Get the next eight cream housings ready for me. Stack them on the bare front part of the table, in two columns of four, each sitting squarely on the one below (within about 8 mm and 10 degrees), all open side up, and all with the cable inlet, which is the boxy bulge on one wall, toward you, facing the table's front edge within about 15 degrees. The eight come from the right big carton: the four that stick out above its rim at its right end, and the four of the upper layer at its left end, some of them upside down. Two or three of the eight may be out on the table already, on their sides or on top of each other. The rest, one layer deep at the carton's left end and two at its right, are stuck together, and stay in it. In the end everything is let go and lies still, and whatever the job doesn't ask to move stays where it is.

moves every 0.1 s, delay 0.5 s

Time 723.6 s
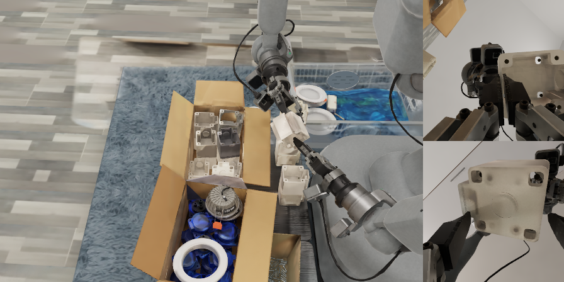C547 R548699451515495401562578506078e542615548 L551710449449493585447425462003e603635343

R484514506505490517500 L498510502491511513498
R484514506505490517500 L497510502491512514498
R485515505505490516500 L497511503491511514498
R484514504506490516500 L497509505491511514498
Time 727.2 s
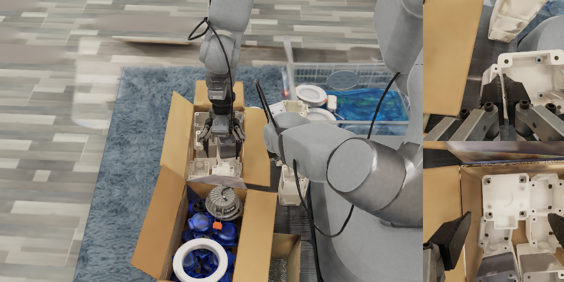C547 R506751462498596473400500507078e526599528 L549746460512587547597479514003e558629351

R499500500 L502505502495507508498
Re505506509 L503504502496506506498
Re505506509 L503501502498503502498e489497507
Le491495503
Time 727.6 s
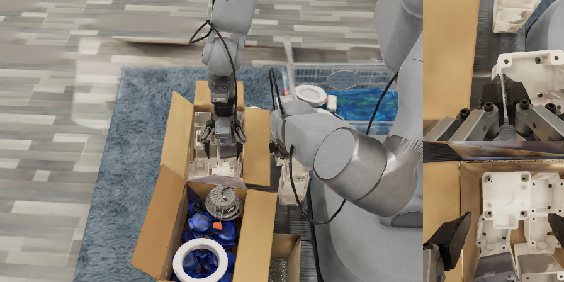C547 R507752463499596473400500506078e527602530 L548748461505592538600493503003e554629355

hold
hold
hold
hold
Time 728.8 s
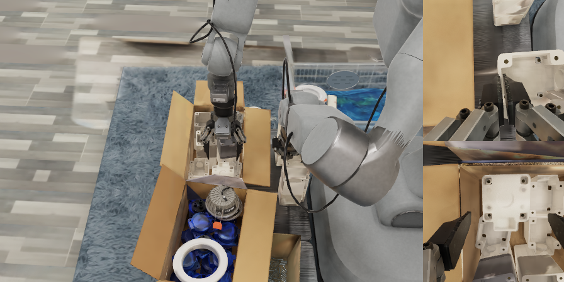C547 R506751463499596473400500506078e529604531 L548749462502594534600499497003e550629359

R500510498499500501500e507514503 L502508498e491498507
R500510498e508515504 L501506499e489495507
R501510498 L499503498
R499509495 L498502499499500500523
R499509495 L499501499499500500523
R500509496e506513499 L499501499499500500518e490494505
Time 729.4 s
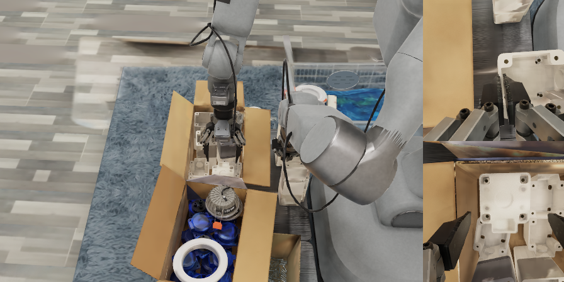C547 R506755462497596473400499506078e530606531 L549751462502595533600499497003e549630360

R500509496e508514500 L500501499500500500505e488492505
R500509496 L499493499
R499509497 L500486498
R499509495 L499480500
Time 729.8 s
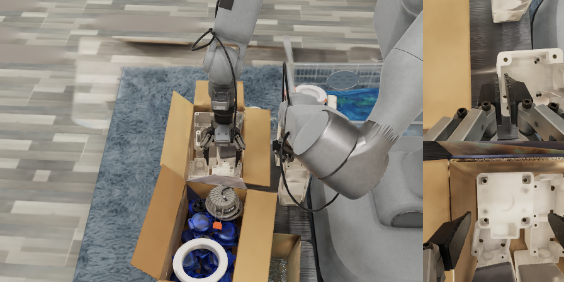C547 R506759462497596473400499507078e532611531 L549752462502595532600499497020e547628362

R500510495 L499479502e486483499
R500507496e507512500 L496476497508496499500e491475484
R500505498e507511503 L494474491514494497500
R499502498500501500467 L492478479515492496500
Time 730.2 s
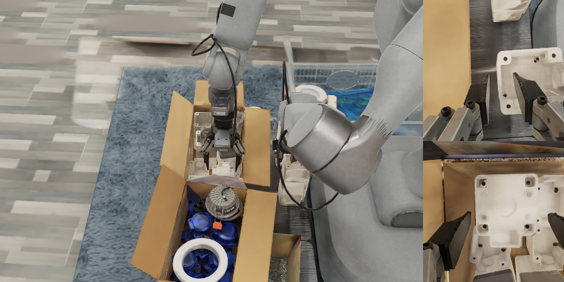C547 R506762461497596473400499507078e534616530 L549750461502595531600499496025e544625362

R499501499500500500467 L491478482516492496500
R500499498500500501476 L491479480516492496500
R500499498500500501486 L489480480516492496500
R501499499500499500486 L487481479516492496500
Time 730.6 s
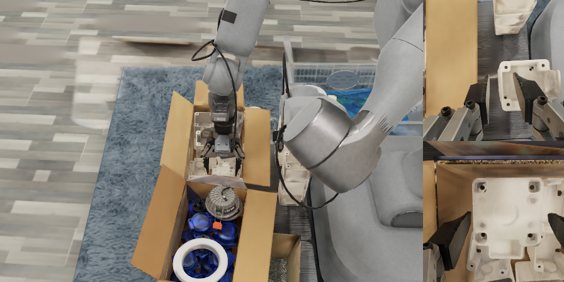C547 R506766460497596473400499506074e535619528 L547739460502589545600496502025e545618353

R500500499500499500486e505505505 L486482479516491495500
R499487500e503498514 L485482478516490495500
R501475501 L484483479516490496500
R499464501495500499490 L484483479515491496500
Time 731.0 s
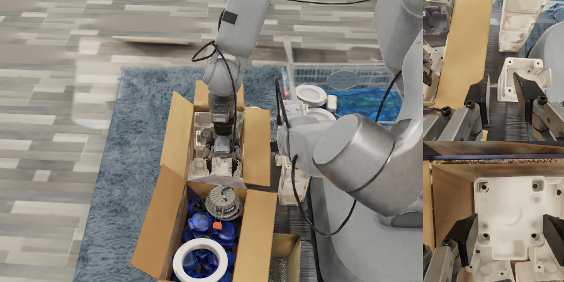C547 R506766460497596473400498507060e536620529 L545731455503577563599490508025e552610341

R498460499491500497490 L483484479515491496500
R499462501488500495490 L482483478516490496500e516505495
R499464499485500494490 L483484478516490496500e517509496
R500464500484500493490e513494530 L481484478516490496500
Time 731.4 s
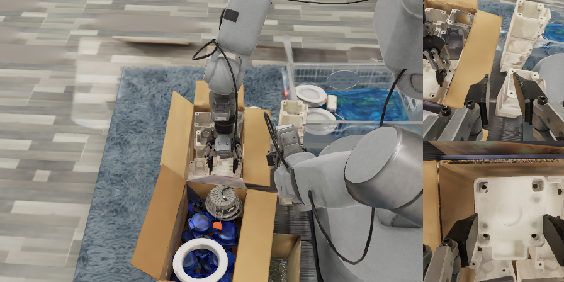C547 R506762461497597474400499507060e537618534 L541722448500559581597481514025e560607334

R499464501483501493490e515498528 L480484479516490496500
R501463498482501493490 L480484480516491496500
R504465499483501493490 L481484482516491496500e516519504
R504466499483501493490 L479486487514491497500e519522505
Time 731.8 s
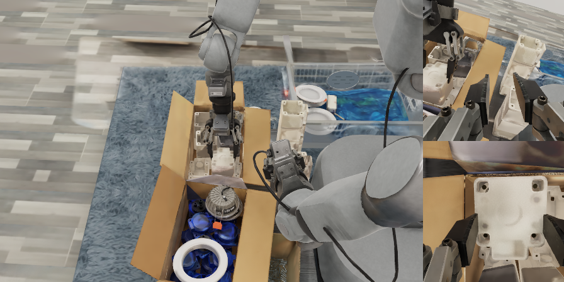C547 R507747460504590457400507506060e538612545 L536714441494538592594470518025e566608331

R505466498483500493490 L478486492514490497500
R507467498483500493490 L484492498508494498500
R508467497483501493490 L492500499502497499500
R511469495483501492490e516515507 L493500499e509505500
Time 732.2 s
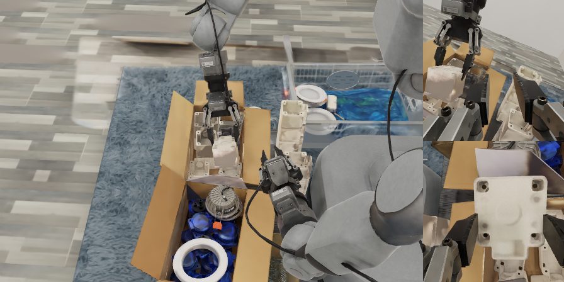C547 R509729459513573433402521503060e543610554 L530705433486513598589459519025e571613332

R512470493483500492490e516518504 L493500500e512506500
R514471490483501492490 L492499500
R515473491484501493490 L493499500
R511485495490500496490 L498501501
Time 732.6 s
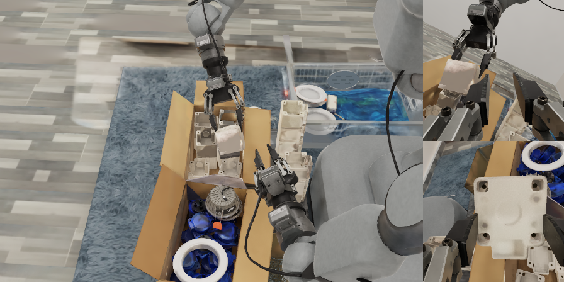C547 R512716457519555419405530498060e547612558 L527702432481505598587455519025e575618333

R510490495492500496490 Le512506501
R512488491491500496490 Le514507501
R515489490491500496490
R511492494493500497490
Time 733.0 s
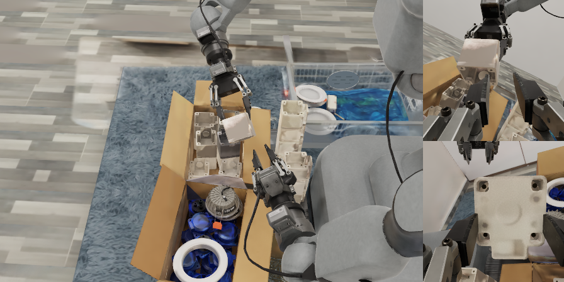C547 R518703453523530408408539490060e552618559 L526701432480504598587455520025e578619333

R509495495494500498490
R508497495495499498490
R509499495496499498490 Le513506501
R506499496497500498490 Le514507501
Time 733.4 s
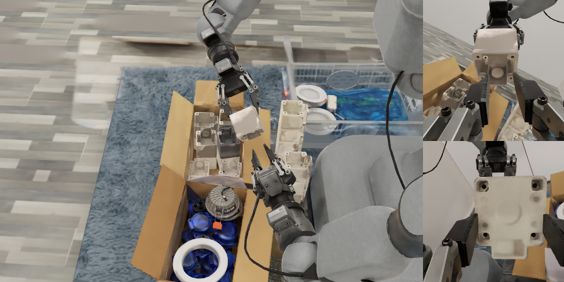C547 R522698450524517404411542485060e554622558 L526702432479504598587455521025e580620333

R507499497497500498490 L498499499
R506498497497499499490
R506498497497499499490
R505498497497500499490
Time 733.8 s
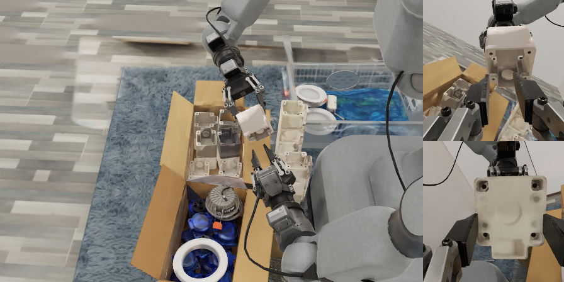C547 R525696447524509403412544482060e556625556 L526702432480505598587455520025e581621333

R505500498 Le510505501
R503500500 Le509505501
hold
hold
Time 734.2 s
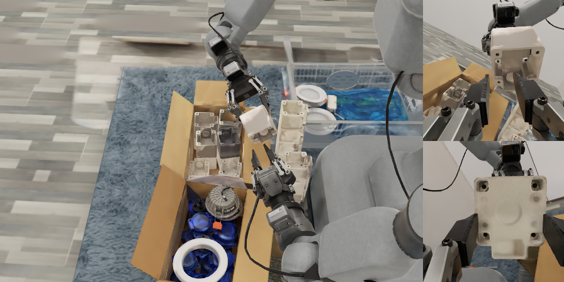C547 R527696446524504403413545480060e557628555 L526702432479504598587455521025e584622334

hold
L497501507500502500500
L495502514501503500500
L493500518
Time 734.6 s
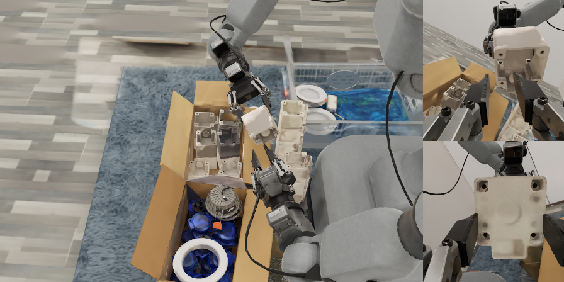C547 R527696446524503403413545480060e557628554 L526702432479504598587455521025e585623334

L495501517
L497501515e506510507
L498500514e508510507
L496499508
L498499504
